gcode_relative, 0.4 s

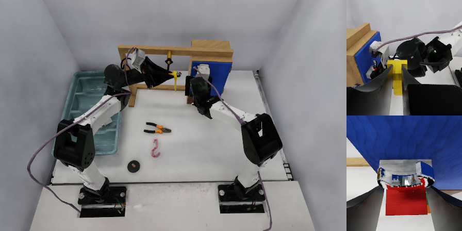R 473 -129 185, 93 -5 -35, -6 -100 -1, 67. L 364 7 389, 10 -97 24, -99 -10 1, 14. Camera -167 10 942, 53 -2 -85, -2 -100 1

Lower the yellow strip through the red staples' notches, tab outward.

T1 G91 G1 X-2.5 Y-0.8 Z-0.3 A-0.5 B0.1 C0.9 S0.8
T2 G91 G1 X0.0 Y0.0 Z0.0 A0.0 B0.0 C0.0 S0.0
